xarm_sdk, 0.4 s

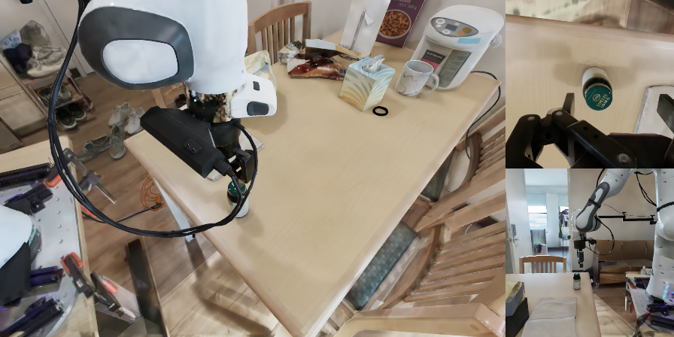R 452 -134 166, -3 1 -100, -33 94 2, 88. Camera 349 -429 562, 32 54 -78, 86 -50 0
arm.set_servo_cartesian([451.8, -134.3, 166.1, 178.6, -1.6, -160.7])
arm.set_gripper_position(848)

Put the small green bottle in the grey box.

arm.set_servo_cartesian([468.0, -139.6, 148.0, 179.9, -0.4, -159.9])
arm.set_gripper_position(850)
